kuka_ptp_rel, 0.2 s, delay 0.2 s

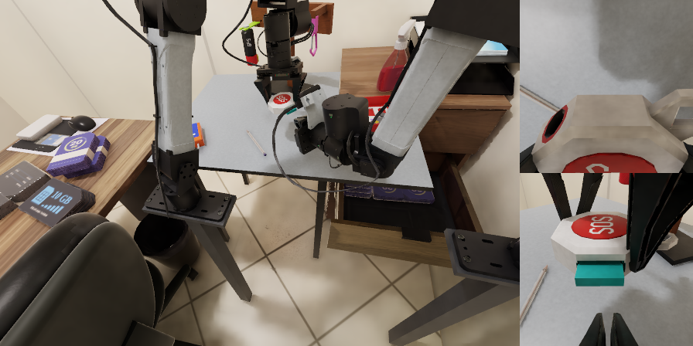R joints 67 120 39 68 24 0, 250 96 78, 73 65 -20, 68 -73 9, 7. L joints -25 114 94 -79 7 -21, 299 148 105, -20 -5 -98, -5 -100 6, 72. Camera -241 4 438, 62 29 -73, 28 -95 -14

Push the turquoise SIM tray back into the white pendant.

R: PTP_REL {A1 -0.18, A2 -0.02, A3 0.17, A4 -0.43, A5 -0.09, A6 0.10}
R: GRIP(6.8)
L: GRIP(30.6)
